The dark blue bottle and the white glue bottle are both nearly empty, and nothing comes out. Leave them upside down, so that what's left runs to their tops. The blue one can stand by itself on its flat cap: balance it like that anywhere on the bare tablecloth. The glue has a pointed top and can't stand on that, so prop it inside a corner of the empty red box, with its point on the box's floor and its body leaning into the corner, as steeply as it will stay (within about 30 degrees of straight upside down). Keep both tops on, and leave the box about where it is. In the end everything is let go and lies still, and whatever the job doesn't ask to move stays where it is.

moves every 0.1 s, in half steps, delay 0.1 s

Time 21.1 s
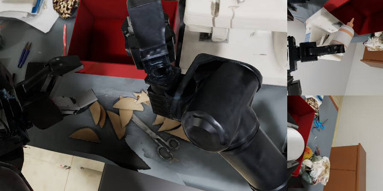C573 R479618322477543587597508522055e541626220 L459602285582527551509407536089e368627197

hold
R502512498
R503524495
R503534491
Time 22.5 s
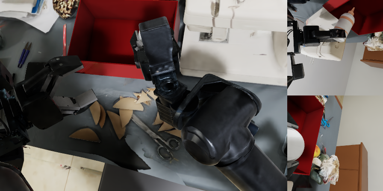C573 R481631320477542588597508522055e544626210 L459602285582527551509407536089e368627197

R500530490
R501530492
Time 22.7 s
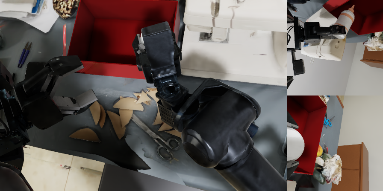C573 R482634319477542588597508522055e545626208 L459602285582527551509407536089e368627197

R503530491
R503536491
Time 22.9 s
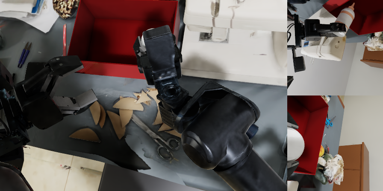C573 R482636319477542588597508522055e545626206 L459602285582527551509407536089e368627197

R502536489
R501526492
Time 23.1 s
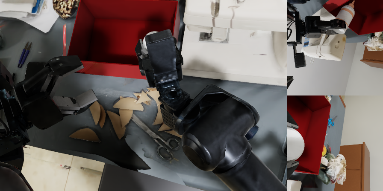C573 R482639318477542588597508522055e545626205 L459602285582527551509407536089e368627197

R501526492
R501528494
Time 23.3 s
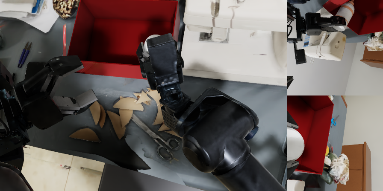C573 R482642318477542588597508522055e545626203 L459602285582527551509407536089e368627197

R501528494
R499520494
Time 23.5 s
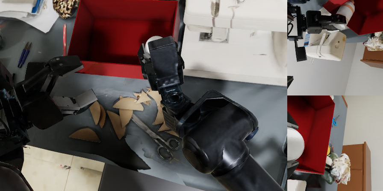C573 R483644318477542588597508522055e545626203 L459602285582527551509407536089e368627197

R499510496500500500515
R499506496500500500515
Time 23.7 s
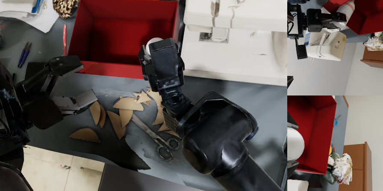C573 R483645317477542588597508522055e545626202 L459602285582527551509407536089e368627197

R499506496498500500512
R499506496
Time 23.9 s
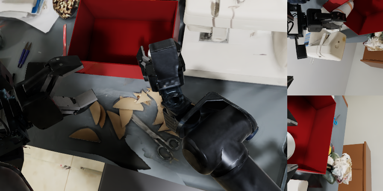C573 R483645317477541588597508521067e545626202 L459602285582527551509407536089e368627197

R497506496
R500504498
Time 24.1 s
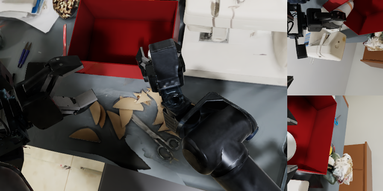C573 R483645317477542588597508522069e545626202 L459602285582527551509407536089e368627197

hold
R502494488
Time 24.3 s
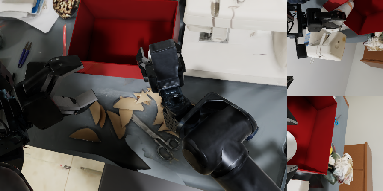C573 R483646317477542588597508521069e545626202 L459602285582527551509407536089e368627197

R506484475
R511470456500500500516
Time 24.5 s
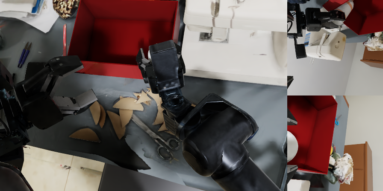C573 R483645316477542588597508521069e546625201 L459602285582527551509407536089e368627197

R516464440500500498516
R516464440500500498527
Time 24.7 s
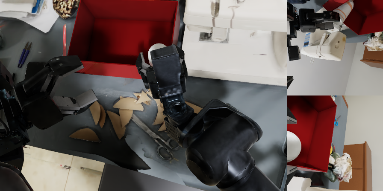C573 R484641311477542588597508521077e548623197 L459602285582527551509407536089e368627197

R513468447500500500519
R507484468500500500512
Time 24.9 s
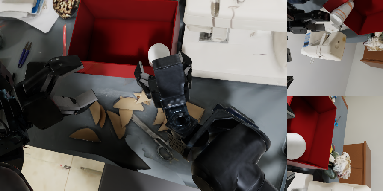C573 R486638305478542588597508521093e551621193 L459602285582527551509407536089e368627197

R502496488
hold
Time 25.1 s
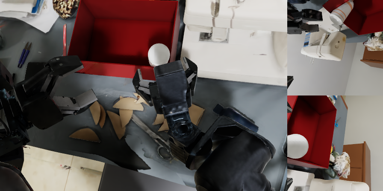C573 R486637303478542588597508521100e553619191 L459602285582527551509407536089e368627197

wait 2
R502500500e504498497
R508504501502498500500e503496491
R519508503e504494485
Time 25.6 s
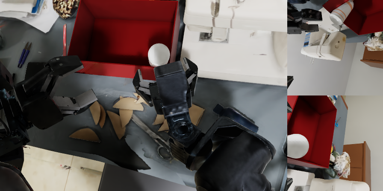C573 R486637303478542588597508521100e553619191 L459602285582527551509407536089e368627197

R531518503500496498500e504492477
R539522502499494496500e506488473
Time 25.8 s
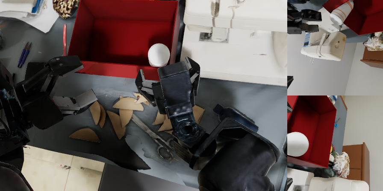C573 R487637303476541588597508522100e553619190 L459602285582527551509407536089e368627197

R548528498499494494500e507486466
R554532493499492494500e506482461
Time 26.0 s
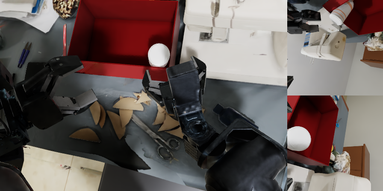C573 R492639303474541587596506526100e554617186 L459602285582527551509407536089e368627197

R561538488497490492500e507478458
R568542481494488489500e509474456
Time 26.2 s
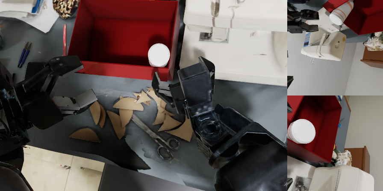C573 R497641303471542586595504530100e555615182 L459602285582527551509407536089e368627197

R570544472494486487500e509470454
R573546463491484485500e509466454
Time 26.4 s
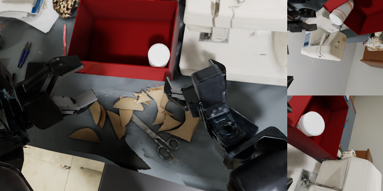C573 R503645301468544584593501536100e555613178 L459602285582527551509407536089e368627197

R575548453487482484500e511464456
R578548446485480484500e511460458
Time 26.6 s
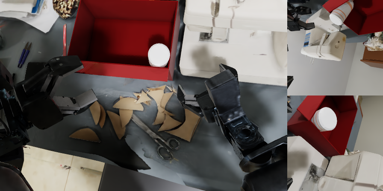C573 R509649297464548580591497542100e556609174 L459602285582527551509407536089e368627197

R579546438483478485500e510458460
R578546430481478483500e510458462
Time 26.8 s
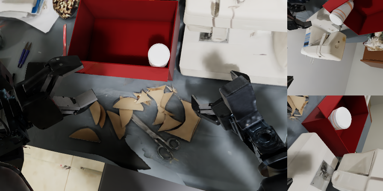C573 R517653291460554574586495550100e557606170 L459602285582527551509407536089e368627197

R575542427479478483500e511458466
R573538425477478484500e510458472
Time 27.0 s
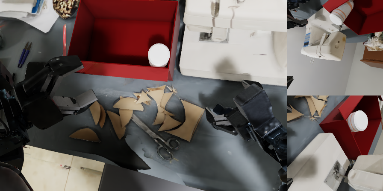C573 R524657284457561567581493558100e558601166 L459602285582527551509407536089e368627197

R571530425477480484500e510460476
R565524428477482486500e509462478
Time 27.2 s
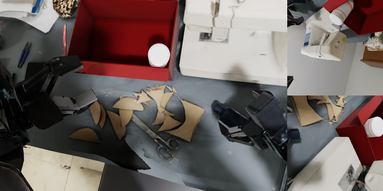C573 R529660279456567560577494564100e559598164 L459602285582527551509407536089e368627197

R558520432478484488500e507466483
R549516441480486489500e506472487
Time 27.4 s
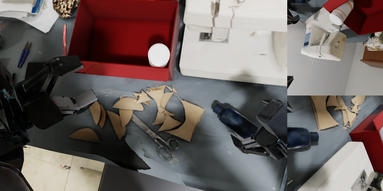C573 R536662270455575549571496571100e560594162 L459602285582527551509407536089e368627197

R540510451485490492500e507476491
R531506464489492494500e505482493
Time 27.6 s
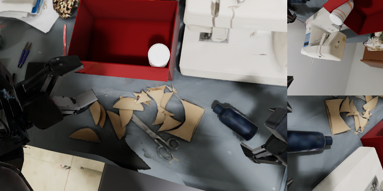C573 R541664264456579542567498574100e561592161 L459602285582527551509407536089e368627197

R520506476491496495500e503490495
R509504490e502496500
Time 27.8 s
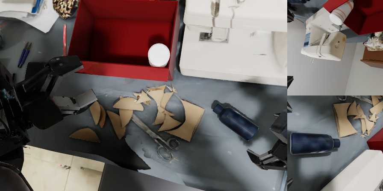C573 R543664261456582538565500576100e561590160 L459602285582527551509407536089e368627197

R504502497
hold
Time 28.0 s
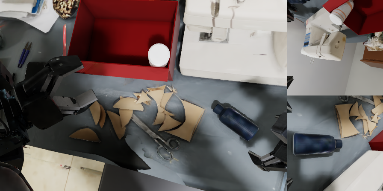C573 R544664260457582537565500576100e561590160 L459602285582527551509407536089e368627197

hold
hold
R496512503500500500487
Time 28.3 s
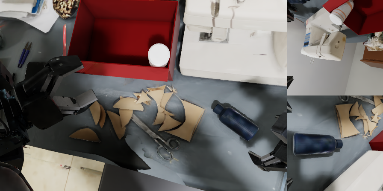C573 R544664260457582537565500576100e561590160 L459602285582527551509407536089e368627197

R491522506500500500487
R487524508500500502490
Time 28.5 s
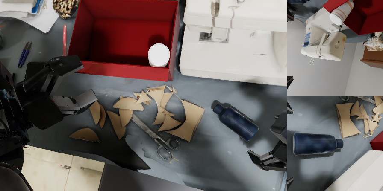C573 R544665260457582537565500576098e562590160 L459602285582527551509407536089e368627197

R489518510
R490520512500500500487
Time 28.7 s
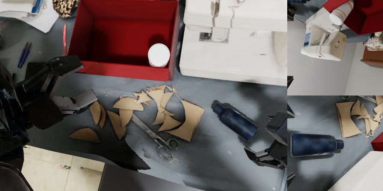C573 R542668261456582537565500576088e562590162 L459602285582527551509407536089e368627197

R486522513500500500487
R486524513500500500490
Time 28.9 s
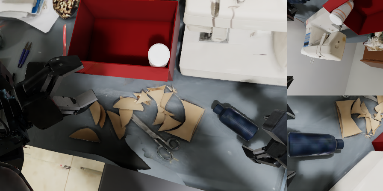C573 R541670262457582537565500576081e563591163 L459602285582527551509407536089e368627197

R489518510
R489518510500500500491
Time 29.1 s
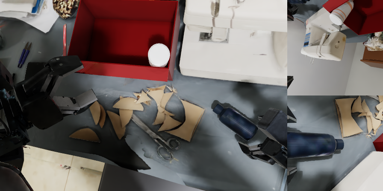C573 R540672263457582537565500576075e563592165 L459602285582527551509407536089e368627197

R488522512500500500492
R491516510500498500494
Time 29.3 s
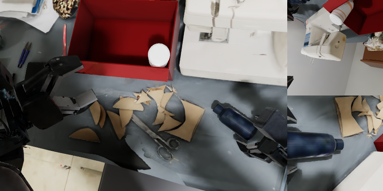C573 R539674264457582537565500576071e564593166 L459602285582527551509407536089e368627197

R497506507500498500469
R501500504502500500470
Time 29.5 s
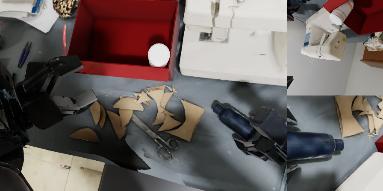C573 R538676265456582537565501576063e564594167 L459602285582527551509407536089e368627197

R500500502502500500479
R500500500500500500489
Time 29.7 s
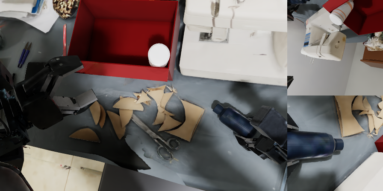C573 R538676265457582537565500576049e564594168 L459602285582527551509407536089e368627197

R500500500500500502489
R500500500500500502489
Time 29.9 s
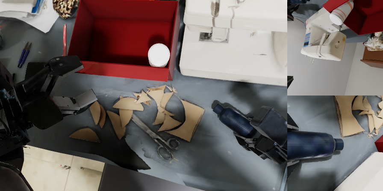C573 R538676265457582537565500576049e564594167 L459602285582527551509407536089e368627197

R500486500
R500472500
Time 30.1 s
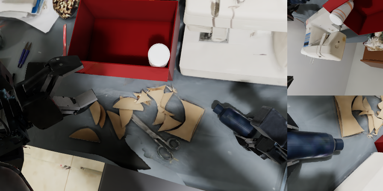C573 R538676265456582537565500576049e564594167 L459602285582527551509407536089e368627197

R497462505501494494490
R497462507502490486490
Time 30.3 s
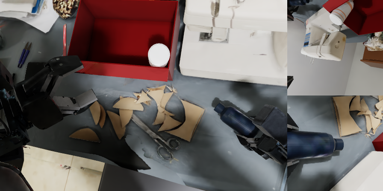C573 R538673265456582537565500576049e564593167 L459602285582527551509407536089e368627197

R497468509504482477490
R500476510506476473490
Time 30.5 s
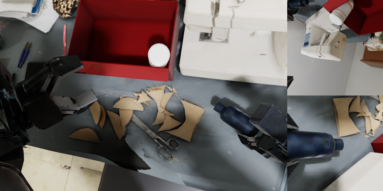C573 R539669266461585536562495579049e566590168 L459602285582527551509407536089e368627197

R498480511505474471490
R498480511503476471490
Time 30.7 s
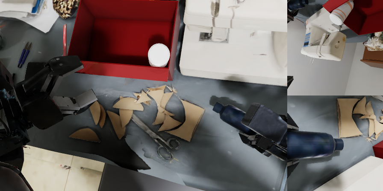C573 R539667267467588535554488583049e568587170 L459602285582527551509407536089e368627197

R495482509503476471490
R498484511503476471490
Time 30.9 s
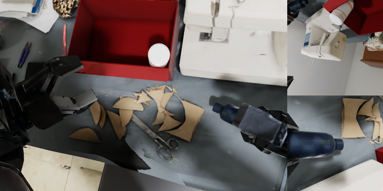C573 R539666268472590534548483586049e570585172 L459602285582527551509407536089e368627197

R495484509503474471490
R495484509503474471490
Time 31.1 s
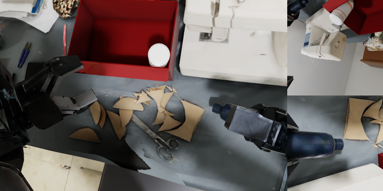C573 R540664269479592533539477589049e573581176 L459602285582527551509407536089e368627197

R495484509503474471490
R495486509503476471490
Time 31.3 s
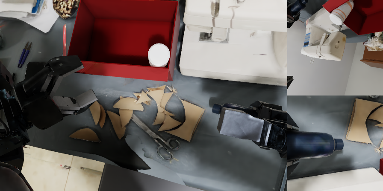C573 R540662271488594533526471592049e576576182 L459602285582527551509407536089e368627197

R495486509503476471490
R497484509503474471490
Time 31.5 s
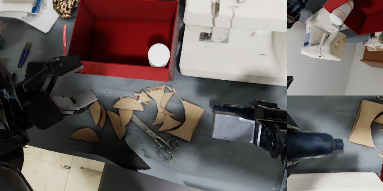C573 R540661271496594534516467593049e578571189 L459602285582527551509407536089e368627197

R498484511503474471490e509442580
R497488507503474471490
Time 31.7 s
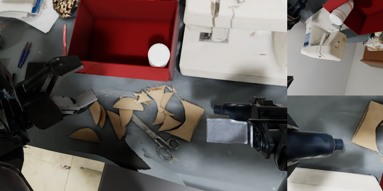C573 R541659273503593535505464593049e580565196 L459602285582527551509407536089e368627197

R495490505501474469490
R495492505501474471490
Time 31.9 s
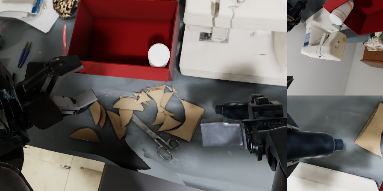C573 R541657274510592537493463593049e580560204 L459602285582527551509407536089e368627197

R491492506501474471490
R494492503501476471490
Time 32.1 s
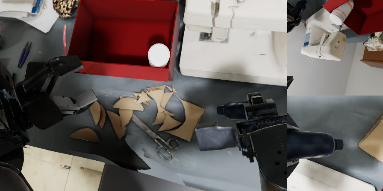C573 R542656275517590540482463591049e579557213 L459602285582527551509407536089e368627197

R490494504501474471490
R494496503501474471490
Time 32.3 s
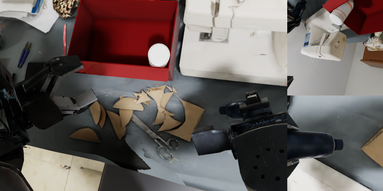C573 R542654276523587543471464589049e577554222 L459602285582527551509407536089e368627197

R494498501501474471490
R494498499501474471490
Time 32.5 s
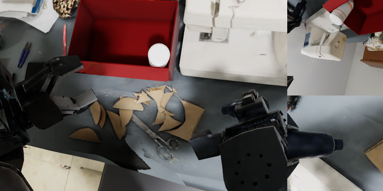C573 R542653277529584546460467585049e573553231 L459602285582527551509407536089e368627197

R494500499501474469490
R494502499501476469490
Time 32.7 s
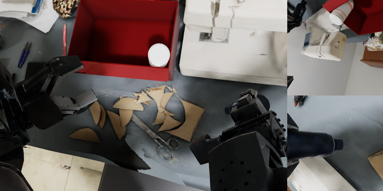C573 R542653278532581549452469582049e570552238 L459602285582527551509407536089e368627197

R491504497499474472490e483552533
R507508493501478467490
